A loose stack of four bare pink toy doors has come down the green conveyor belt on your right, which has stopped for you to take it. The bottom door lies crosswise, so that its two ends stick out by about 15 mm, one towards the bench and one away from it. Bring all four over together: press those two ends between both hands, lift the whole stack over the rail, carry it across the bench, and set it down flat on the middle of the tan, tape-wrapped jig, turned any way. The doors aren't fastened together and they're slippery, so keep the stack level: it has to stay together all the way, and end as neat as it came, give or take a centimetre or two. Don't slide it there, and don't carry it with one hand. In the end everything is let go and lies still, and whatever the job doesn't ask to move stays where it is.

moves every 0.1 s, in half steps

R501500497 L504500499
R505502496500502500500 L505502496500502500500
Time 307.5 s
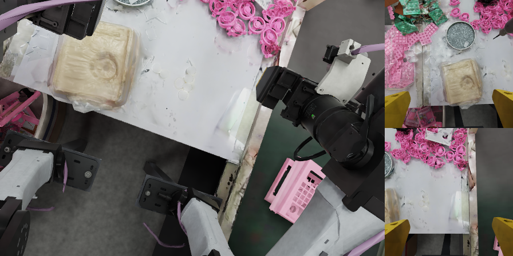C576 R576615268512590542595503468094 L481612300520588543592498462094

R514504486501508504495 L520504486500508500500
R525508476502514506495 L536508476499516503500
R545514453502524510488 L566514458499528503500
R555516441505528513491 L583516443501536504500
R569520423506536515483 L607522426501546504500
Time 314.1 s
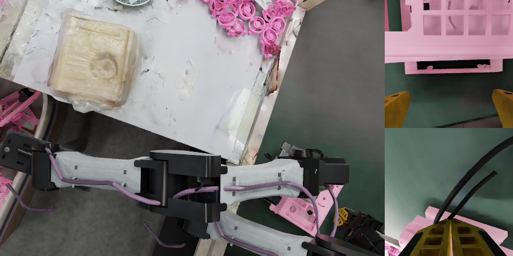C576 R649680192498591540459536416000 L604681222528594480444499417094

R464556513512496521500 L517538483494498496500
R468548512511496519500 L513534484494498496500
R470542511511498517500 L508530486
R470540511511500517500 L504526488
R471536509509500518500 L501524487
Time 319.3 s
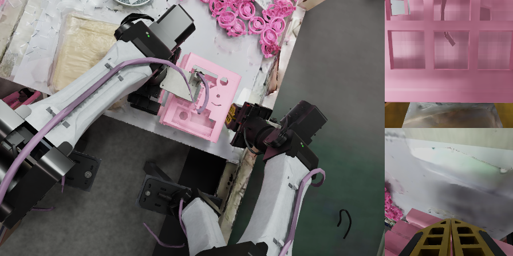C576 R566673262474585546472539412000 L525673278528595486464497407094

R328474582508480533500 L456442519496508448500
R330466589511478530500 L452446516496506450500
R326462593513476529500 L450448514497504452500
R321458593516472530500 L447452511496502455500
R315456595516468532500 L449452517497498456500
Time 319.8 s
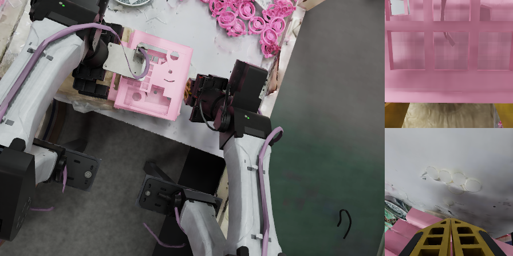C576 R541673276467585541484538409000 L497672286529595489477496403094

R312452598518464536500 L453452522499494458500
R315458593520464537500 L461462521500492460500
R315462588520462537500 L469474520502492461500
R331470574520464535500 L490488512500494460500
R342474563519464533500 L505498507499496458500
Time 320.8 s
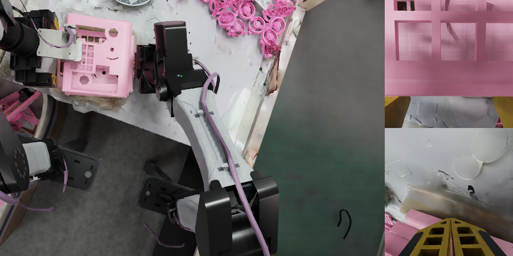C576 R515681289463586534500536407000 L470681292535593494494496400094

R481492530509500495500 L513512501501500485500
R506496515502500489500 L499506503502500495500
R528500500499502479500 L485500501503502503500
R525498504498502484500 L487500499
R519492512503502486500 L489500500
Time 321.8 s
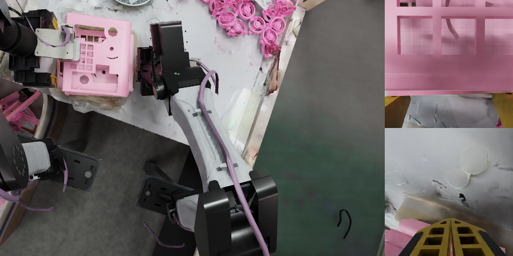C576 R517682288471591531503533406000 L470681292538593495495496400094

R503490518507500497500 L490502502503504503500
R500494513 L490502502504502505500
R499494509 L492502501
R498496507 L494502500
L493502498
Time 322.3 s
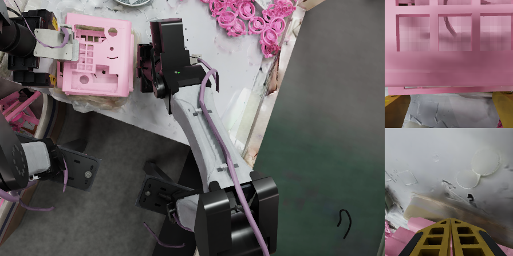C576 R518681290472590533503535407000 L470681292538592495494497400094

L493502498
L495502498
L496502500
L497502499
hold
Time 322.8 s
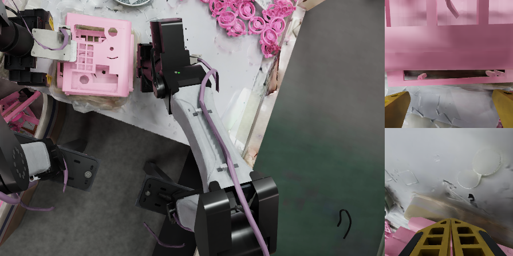C576 R518681290472590533503536407000 L467681293532595497493500400094

L511498496496500495500
L517494494494498489500
L518492491494498489500
L516492492494498489500
L514492493494498489500
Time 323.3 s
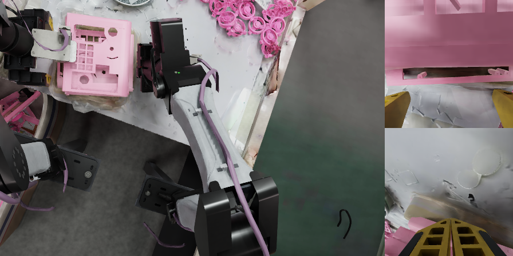C576 R518681290472590533503536407000 L467682293532595498493500400094

L513494495495498491500
L513494495495498491500
R504496499499500498514 L507488495496498495500
R510490498500500494508 L500482496
R523468498499500485532 L486462497498498501500
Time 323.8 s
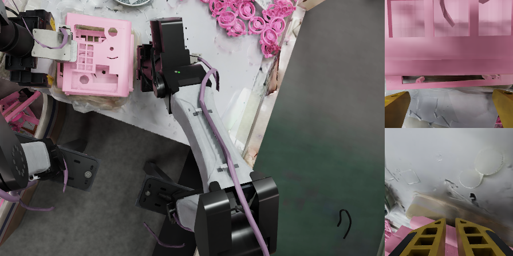C576 R518680290473590534504536407015 L468680292536593494493496400094

R532446494498500477524 L468444506503500507500
R540424492498500473540 L455424510506500511500
R544412486498500471535 L453412505506502511500
R542422480494502472540 L459418498504504511500
R539438473490502474527 L465428492502506510500
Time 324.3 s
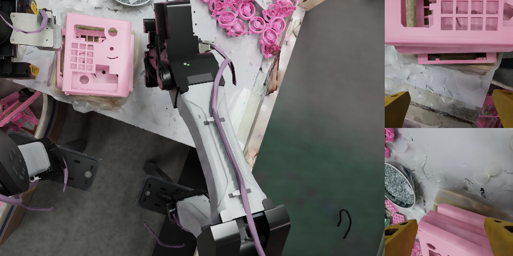C576 R523664293484592537509539408081 L463666295537593497496498400094

R531466469488502479518 L474454486500506511500
R525482469490502485507 L478472487500506511500
R516492475491500488500 L479486491502506510500
R512494481495500491500 L480490497504504511500
R508492488 L477492502507504512500
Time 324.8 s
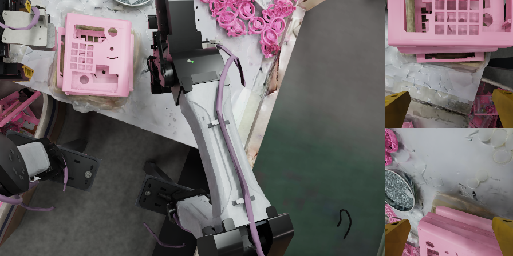C576 R526662291490594533511534407093 L462662293538592494495495400094

R507492489 L480494503507504512500
R505492492 L479496506507504514500
R505492492 L479496506507504514500
R504492494 L481496505507504512500
R502494495 L483498506506502511500
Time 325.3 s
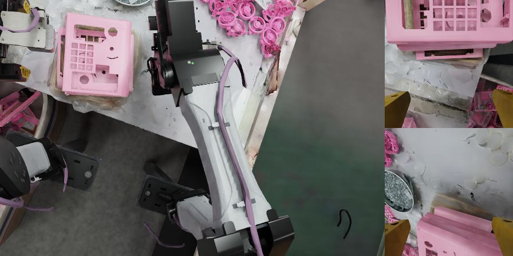C576 R526661290492594533512534407093 L461661292535594494494496400094

L489500506505502507500
L494502507
L498502505
L500502504
hold
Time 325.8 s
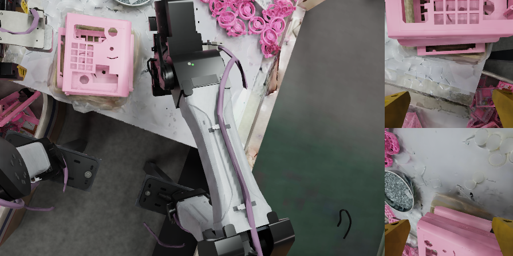C576 R526661290492594533512534407093 L460661293532595496493498400094

hold
hold
hold
hold
hold
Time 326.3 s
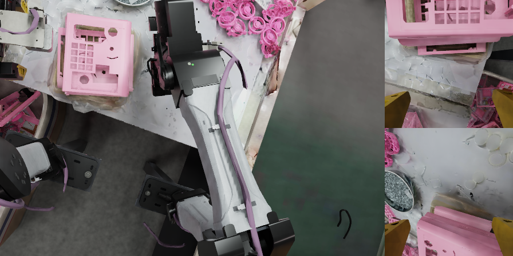C576 R526661290492594533512534407093 L459661293532595496493498400094

hold
hold
hold
hold
hold
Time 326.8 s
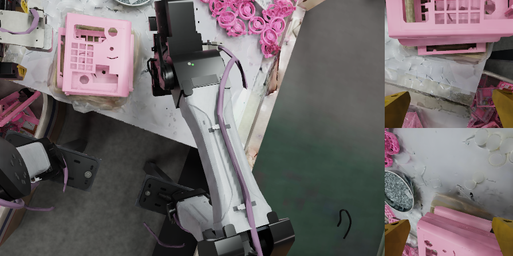C576 R526661290492594533512534407093 L459661293532595496493498400094

hold
hold
hold
hold
hold
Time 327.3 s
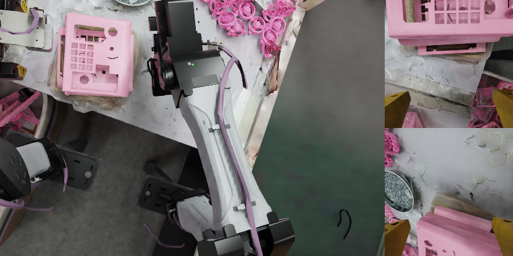C576 R526661290492594533512534407093 L459661293532595496493498400094

done
